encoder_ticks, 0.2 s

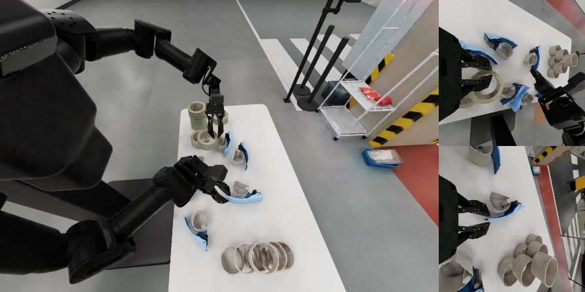R joints -6 -6 36 -101 -59 28 -81, 458 -78 34, 57 -27 -78, -43 -90 -1, 19. L joints -58 65 -76 -105 29 28 -55, 427 200 121, 0 -54 -84, -100 -7 4, 15. Camera 403 -301 717, 5 60 -80, 100 -7 0
1981,1979,2453,903,1371,2369,1131,19,1389,2789,1183,857,2381,2371,1422,15

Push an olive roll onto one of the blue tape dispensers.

1976,1974,2457,912,1370,2360,1136,0,1382,2685,1223,866,2477,2551,1542,0
